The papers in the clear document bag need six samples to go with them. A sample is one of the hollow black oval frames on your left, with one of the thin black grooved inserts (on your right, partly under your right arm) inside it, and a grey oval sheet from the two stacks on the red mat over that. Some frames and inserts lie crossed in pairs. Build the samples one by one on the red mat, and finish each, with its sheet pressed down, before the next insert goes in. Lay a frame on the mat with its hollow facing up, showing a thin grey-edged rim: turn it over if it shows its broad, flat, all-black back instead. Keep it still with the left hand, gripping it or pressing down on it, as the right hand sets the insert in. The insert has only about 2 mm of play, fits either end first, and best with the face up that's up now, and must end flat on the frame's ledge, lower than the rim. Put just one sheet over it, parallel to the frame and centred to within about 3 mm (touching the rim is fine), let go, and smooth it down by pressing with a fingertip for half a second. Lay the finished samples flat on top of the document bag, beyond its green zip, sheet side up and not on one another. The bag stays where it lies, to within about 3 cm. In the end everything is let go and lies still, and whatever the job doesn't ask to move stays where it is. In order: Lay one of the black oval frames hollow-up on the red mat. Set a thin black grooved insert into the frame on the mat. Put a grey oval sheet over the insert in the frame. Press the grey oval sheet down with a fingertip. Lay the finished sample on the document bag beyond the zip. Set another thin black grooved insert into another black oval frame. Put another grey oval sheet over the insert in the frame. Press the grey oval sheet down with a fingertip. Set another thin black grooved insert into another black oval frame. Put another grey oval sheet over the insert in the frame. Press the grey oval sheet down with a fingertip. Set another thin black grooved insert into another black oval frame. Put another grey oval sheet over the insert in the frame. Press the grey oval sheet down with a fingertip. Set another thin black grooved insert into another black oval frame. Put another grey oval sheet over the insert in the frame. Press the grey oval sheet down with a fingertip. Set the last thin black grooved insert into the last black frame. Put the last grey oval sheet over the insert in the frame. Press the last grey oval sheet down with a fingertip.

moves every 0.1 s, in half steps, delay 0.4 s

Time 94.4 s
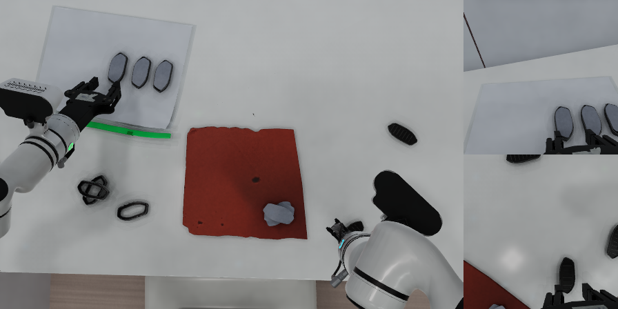C581 R525705233500600500571501430030e564593213 L414702304514573566598500480038e368604232

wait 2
L503488482500514500500
L503476462500528500500
L494484440498530500506
L491492428498528500506
L494500440498520498500
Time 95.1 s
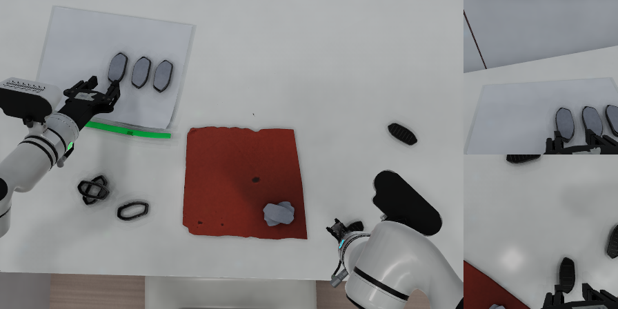C581 R525705233500600500571500430030e564593212 L415701304515573567597500478038e367603231

L494502442498516498500
L497502432498518500500
L497504422496520500500
L497502450498512500500
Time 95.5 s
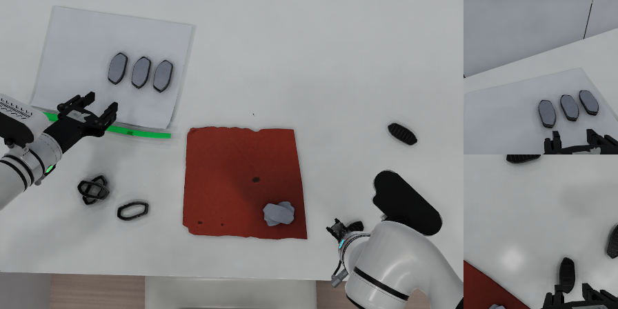C581 R525705233500600500571500430030e564593212 L415697293529573562591500458042e357599225

L495504452498512500500
L500504438500518498500
L497508422498520498500
L494508448496512500500
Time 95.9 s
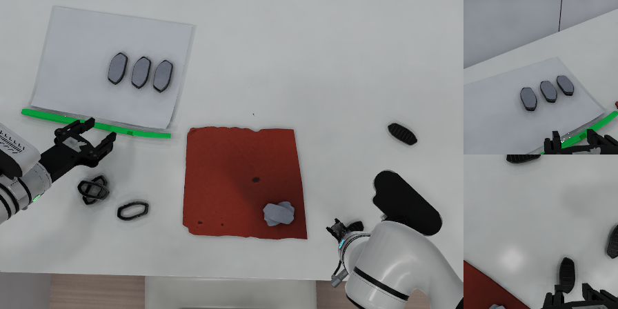C581 R525705233500600500571500430030e564593212 L415697281537573557584500446043e350599217

L497508450498512500500
L500506436500518500500
L498514418496520498500
L497508450498512498500
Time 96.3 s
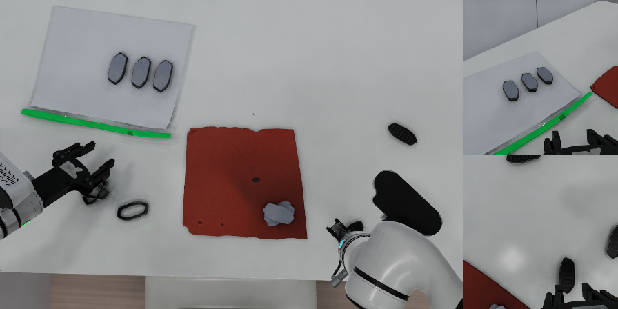C581 R525705233500600500571500430030e564593212 L415698269544573553577500436043e345599208

L495510456498512500500
L497510452498518500500
L496510448496520500500
L496508470498510500500
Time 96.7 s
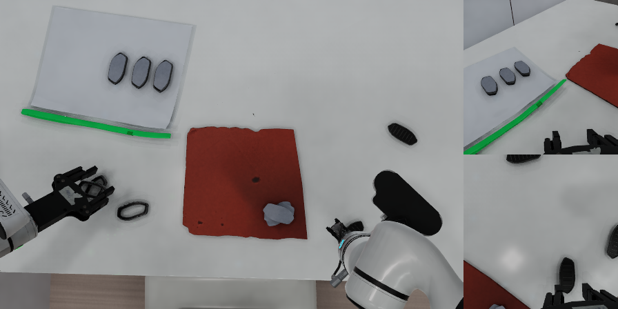C581 R525705233500600500571500430030e564593212 L416699257550573547568500427043e342600199

L496506476500514500500
L500508472500520500500
L498508472498518500500
L499506484498510500500
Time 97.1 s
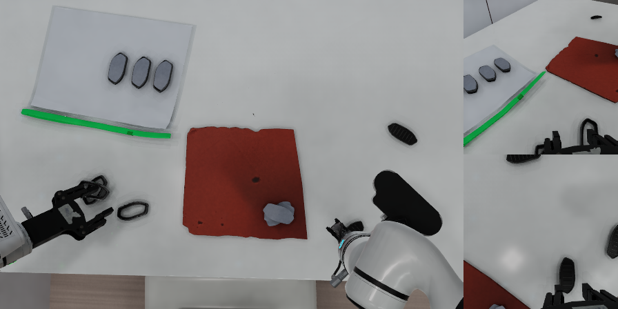C581 R525705233500600500571500430030e564593212 L416700249555573540558500419043e340601192

L499504488498514500500
L501504484498522498500
L501504488500520498500
L501508490500510500500
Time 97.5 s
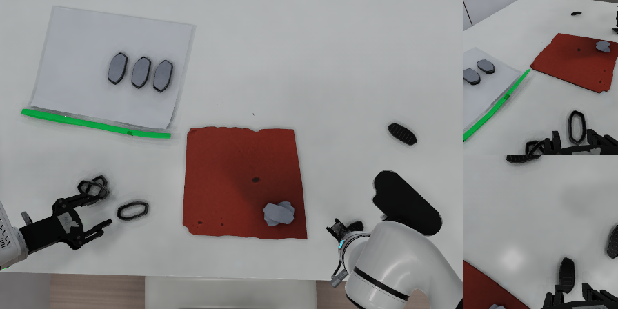C581 R525705233500600500571500430030e564593212 L415701245560573533548500412043e340602190

L503508488
L503506490
L502504494
L500502496
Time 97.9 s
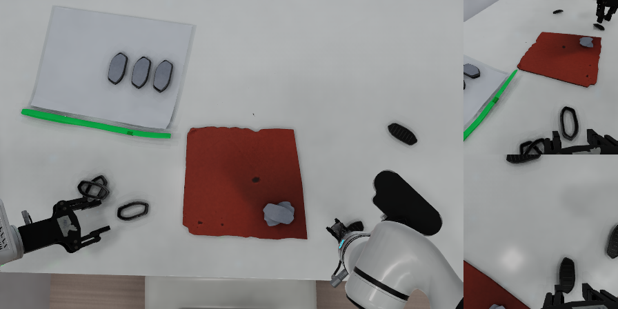C581 R525705233500600500571500430030e564593212 L415702242563573525537500407043e341603191

L500502496
L500502496
hold
hold
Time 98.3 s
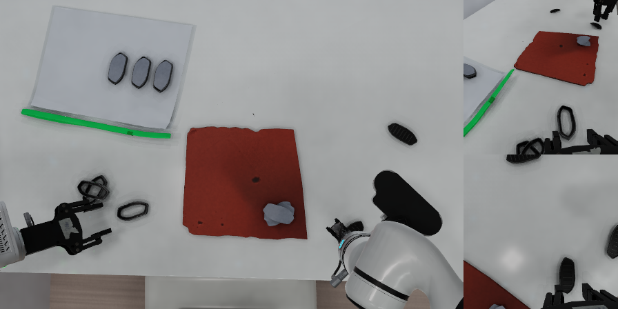C581 R525705233500600500571500430030e564593212 L415703241563573525536500407043e342604191

R511512509 L518514505
R519524521 L537526511
R519530519 L539528515
R515530513 L531526514
R508524503 L517522509
R504518500 L508516505
R500512498 L502510502
R500506498 L502504502
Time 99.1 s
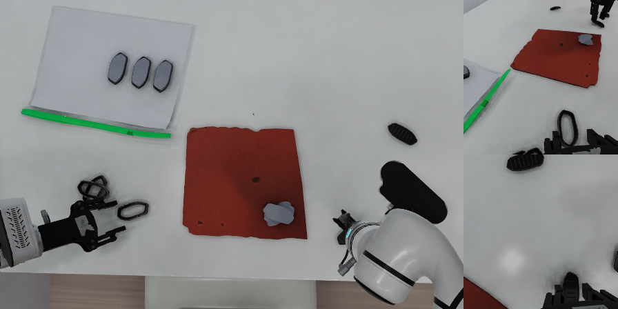C581 R528710237500600501572501430030e563594213 L421708242564573524536500407043e344608194

R500504498
R500502498
R500502498500502500485 L500500500500500500479
R500502498500502500485 L500500500500500500479
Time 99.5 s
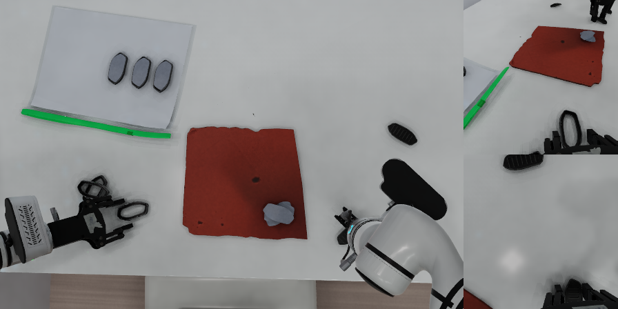C581 R529713238500600501571501430030e562596213 L423711243563573525536500407043e347611194

R500500498498500500490 L500500500500500500486
R500500498498500500495 L500500500500500500492
R500492500500500500495 L500490500500500500492
R500482498500500500495 L500480500500500500492
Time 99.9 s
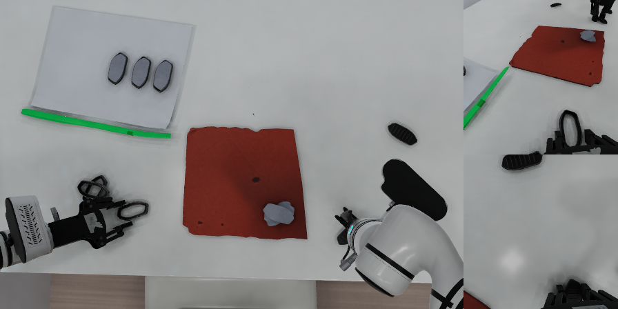C581 R529713238500600501571501430023e562597213 L423711243563573525536500407033e347611194

R488470507500504500505 L510468505500498500490
R473462516500510500500 L521460513500494500490
R452466525500508500500 L543464519502494500490
R442474528500506500500e474514530 L560474524502496502490
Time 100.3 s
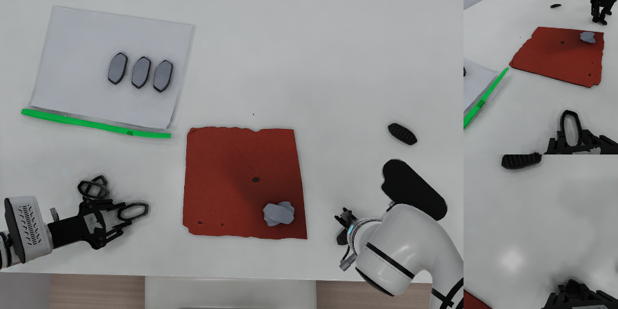C581 R529712237500600500571500430021e562596213 L423710243564573524536500407030e346610195

R449484522500504502500e479514519 L549482519
R449488522500504502500 L550488525504500500490
R444488526500506500500 L560498526502494500490
R432488533500506502500 L574496525
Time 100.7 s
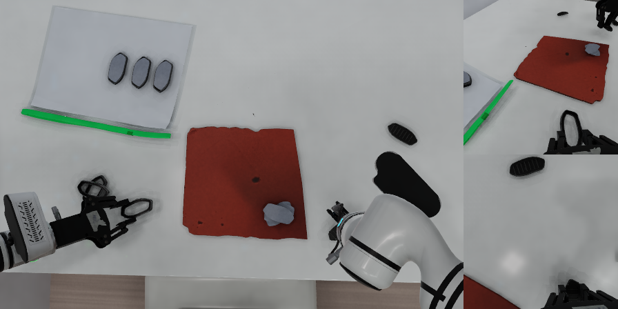C581 R523706240501600500566499425021e560595217 L429704245562574527542498409030e345604203

R434490531500506502500 L572500525502498500490
R434492531500506500500 L566506525502496500490
R434492529500506500500 L562508522502496500490
R432494529500506502500 L553510518500496500490
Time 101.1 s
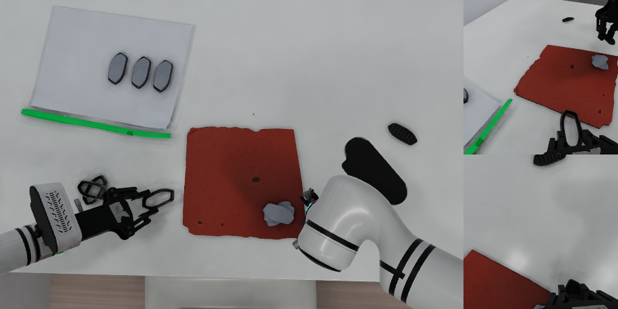C581 R512704245500600500563500422021e554598223 L440703249561574529544499410029e352603218

R432496527500506500500 L547514515500496500490
R434496527500506500500 L541514515502496500490
R434496525498508500500 L535516512
R434498525498510500500 L529518510
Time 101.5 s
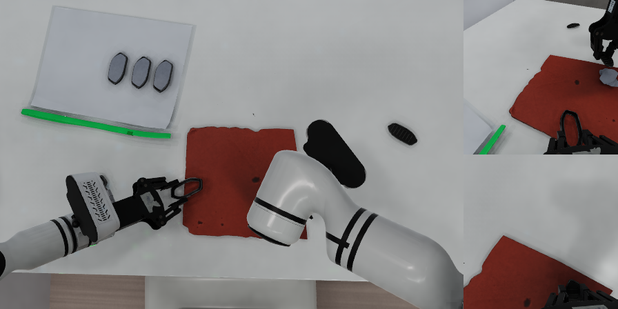C581 R499703251500600500559500419021e543600230 L452704254560574532547499412029e364605228

R443498520500506502500 L521516509
R451500515500506502500 L512512505
R457502513500508500500 L506510504
R459500509498506500500 L504508502
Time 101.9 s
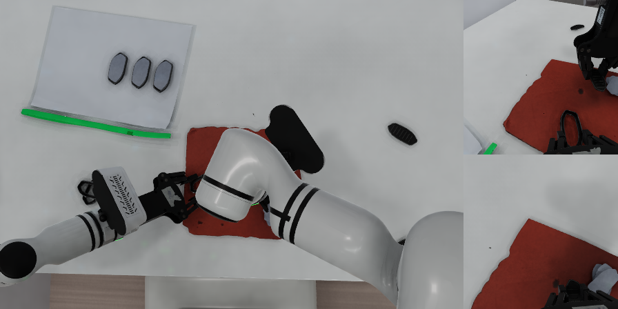C581 R486702257500600500555500416021e531602236 L459707257559573533549500413029e372608231

R472500504 L504506500
R478500504
R480500501 L498502496
R480500501 L498502496
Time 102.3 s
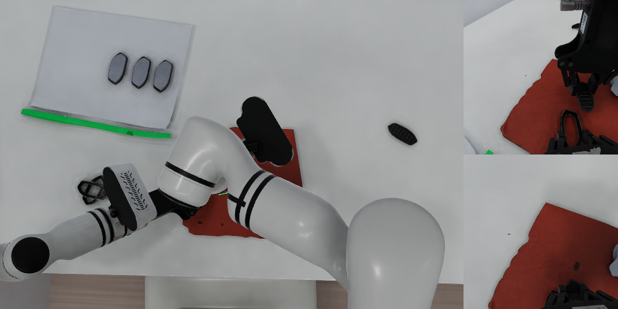C581 R476703260500600501550501414021e522603238 L462710258559573534549500413029e374611230

R482500501 L498504496
R482500501 L496504498
R482502497 L498502498
R482502497 L498502498
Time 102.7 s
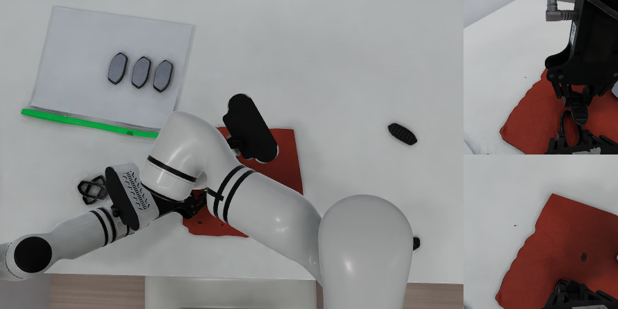C581 R472703261500600500550500413021e517603238 L463710258559573534549500413029e375611230

R486502497 L496502498
R492500499 L498502498
R496498498 L498502498
hold
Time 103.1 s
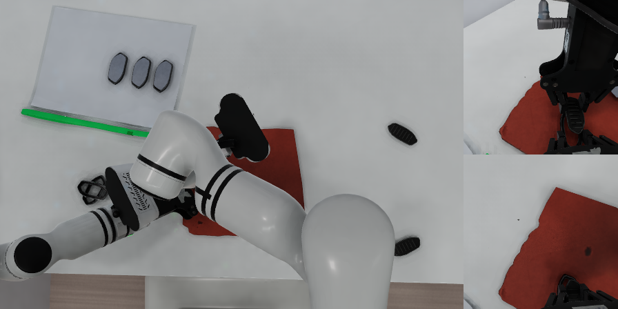C581 R469704261500600500550500413021e514603239 L463710258559573534549500413029e375611230

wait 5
R502512500504500494500
R502524500507502487500
R504528498509500485500
R504524498509498485500
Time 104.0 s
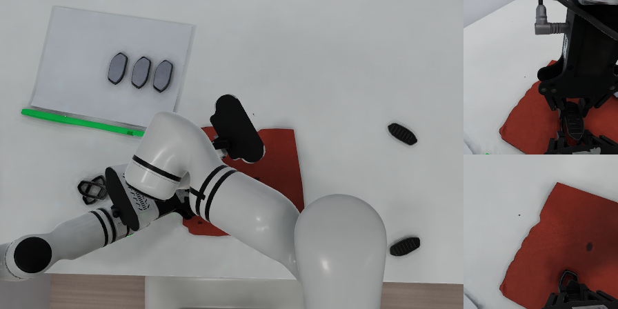C581 R468704261500600500550500413021e512604238 L463710258559573534549500413029e375611230

R504518500505498492500
R502512498
R500506500
R496504496
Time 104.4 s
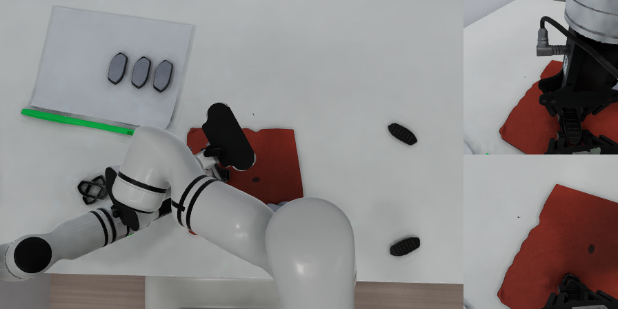C581 R468708261508600505549501413021e507605238 L463710258559573534549500413029e375611230

R498502498e490492503
Re492490505
R502502502500500498514
R500502500500500498507
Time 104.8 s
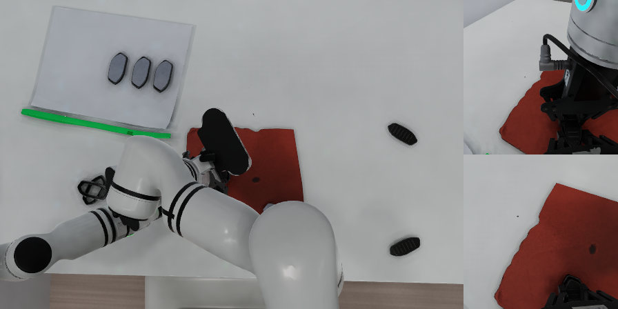C581 R468709260510599506549501413021e504606237 L463710258559573534549500413029e375611230

R500500500
hold
hold
hold
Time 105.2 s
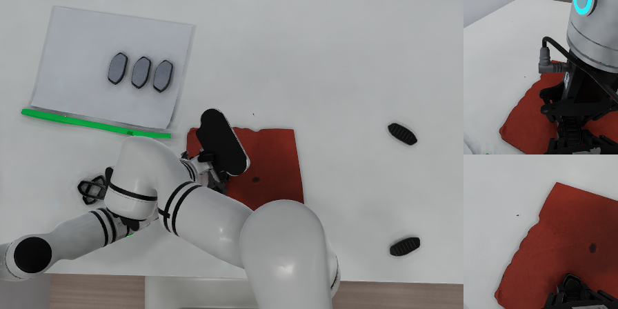C581 R468710260510599506549500413027e503605237 L463710258559573534549500413029e375611230

hold
R502494500493500513500
R502486500486500525500
R519476509491518517500
R528472506498534506500
R539474487500534502504
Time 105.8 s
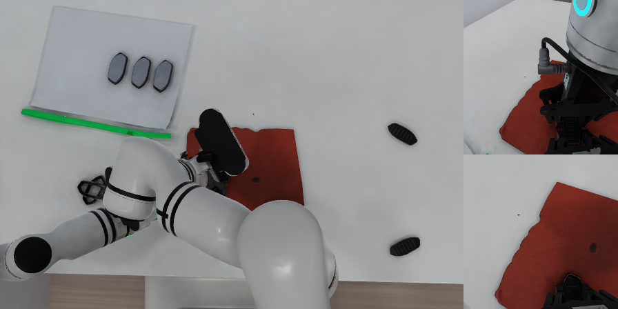C581 R467709260509599505550500413028e504605237 L463710258559573534549500413029e375611230

R552476476500532500500
R556482466500528500500
R555488460500524500500
R544492463500518500500
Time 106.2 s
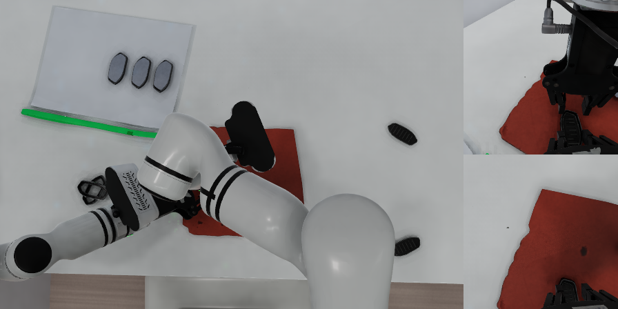C581 R472705260500600500535500406028e516603238 L463710258559573534549500413029e375611230

R536496469500518500500
R528500472500520500500
R528500472500518500500
R515500483500510500500
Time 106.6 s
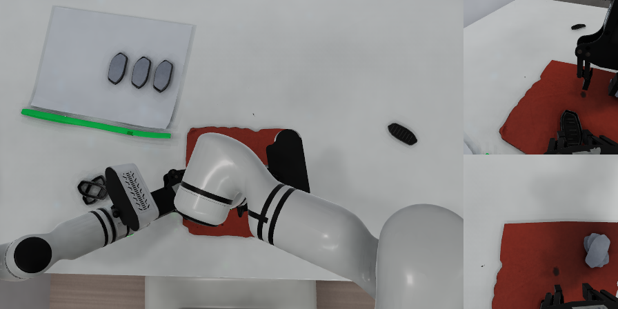C581 R483702254500600500514500401031e529602236 L463710258559573534549500413029e375611230

R513502487500514500500
R513502489500520500500
R513502485500520500500
R508500493500512500500e509514487
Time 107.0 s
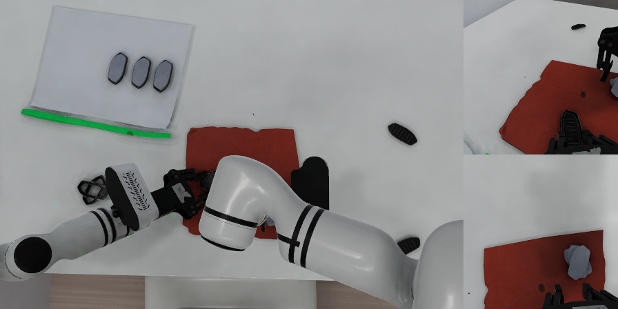C581 R488701248500600500500500400031e536603233 L463710258559573534549500413029e375611230

R506502494500516500500e509516485
R506502494500528502500
R501502492500518502500
R504504496
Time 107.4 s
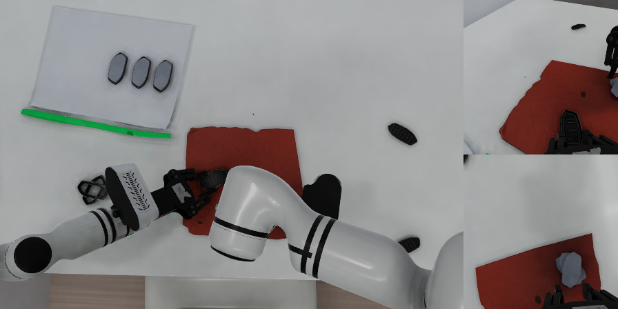C581 R491702246500600500488500401031e539604231 L463710258559573534549500413029e375611230

R506506494
R504506494
hold
hold
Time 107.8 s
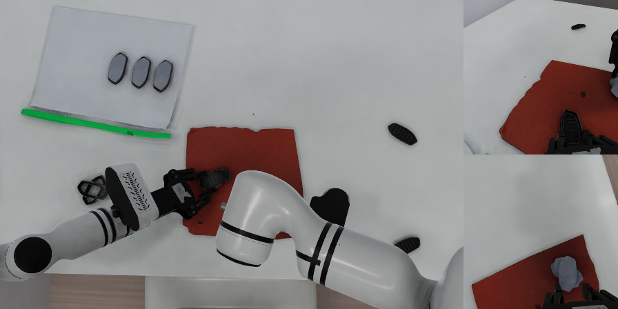C581 R492702245500600500475500403031e540607229 L463710258559573534549500413029e375611230

hold
hold
hold
hold
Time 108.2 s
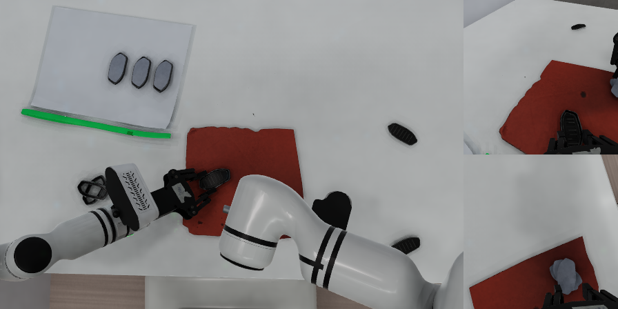C581 R493703244500600501474500403031e541607228 L463710258559573534549500413029e375611230

hold
R510510497
R520520495
R522520494
R518518497
R512516499
R512514499
R510512499
R506514498
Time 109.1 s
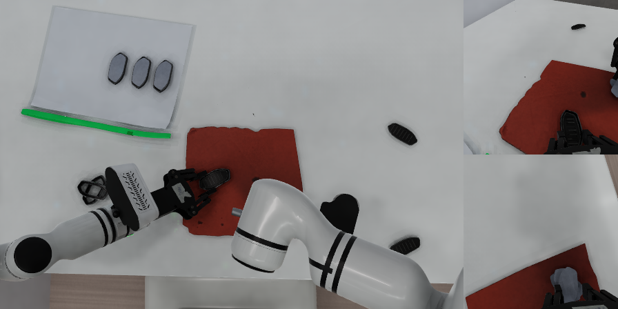C581 R495706243499600501475500403031e543608226 L463710258559573534549500413029e375611230

R504514500
R502510500
R502506500
hold
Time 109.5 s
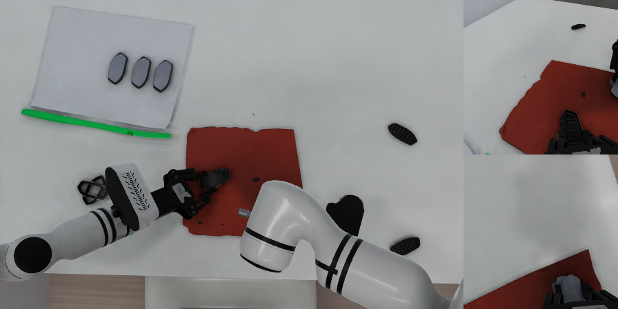C581 R497709243500600501475501403031e544609224 L463710258559573534549500413029e375611230

hold
hold
hold
hold
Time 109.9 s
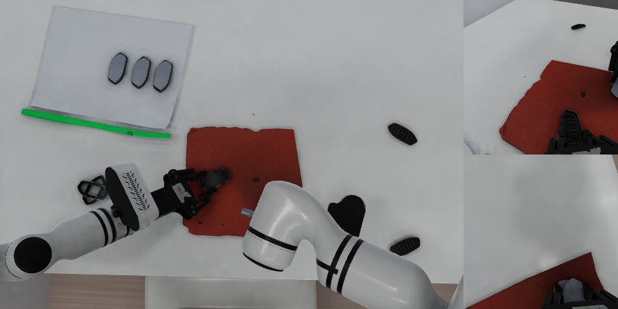C581 R498711243500600501475501403031e544610224 L463710258559573534549500413029e375611230

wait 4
R500500500498500500487
R498500500498500500487
R498500498500502500491
R500500500500500500494
R500500500500500500494
R500500500500502500495
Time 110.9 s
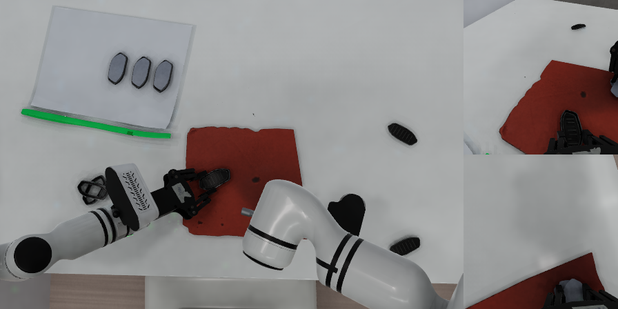C581 R498711243500600500475500403026e544610224 L463710258559573534549500413029e375611230

R500500500500500500505
hold
R500490500
R500482500
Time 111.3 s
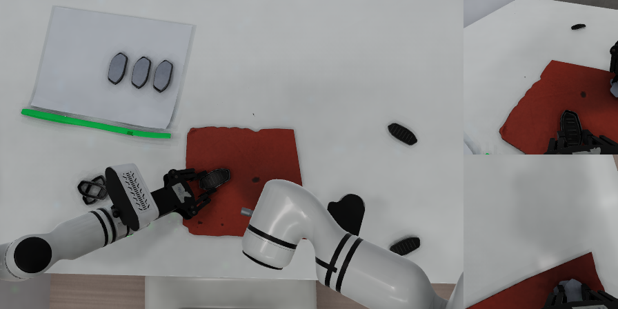C581 R498711243500600500475500403024e543610224 L463710258559573534549500413029e375611230

R491468509500486500500
R479456519500470500500
R462462537502466500500
R451472548502470500500
